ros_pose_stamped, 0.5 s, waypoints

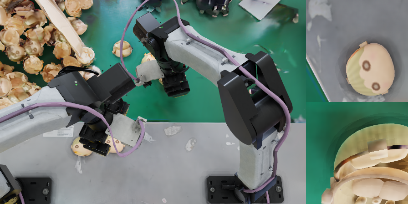R 309 -124 22, 4 -24 -97, 98 21 -1, 75. L 136 41 93, -15 -26 -95, -92 39 3, 74. Camera -7 -8 849, 28 -6 -96, -1 -100 6
right_pose: {position: {x: 0.3092, y: -0.1242, z: 0.0215}, orientation: {x: 0.623, y: 0.772, z: -0.082, w: 0.092}}
right_gripper: {position: 0.0754}
left_pose: {position: {x: 0.1356, y: 0.0412, z: 0.0930}, orientation: {x: 0.547, y: -0.823, z: 0.068, w: 0.134}}
left_gripper: {position: 0.0742}

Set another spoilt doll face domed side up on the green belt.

right_pose: {position: {x: 0.3176, y: -0.1273, z: 0.0023}, orientation: {x: 0.627, y: 0.769, z: -0.078, w: 0.096}}
right_gripper: {position: 0.0764}
left_pose: {position: {x: 0.1479, y: 0.0358, z: 0.1220}, orientation: {x: 0.611, y: -0.715, z: 0.139, w: 0.311}}
left_gripper: {position: 0.0757}
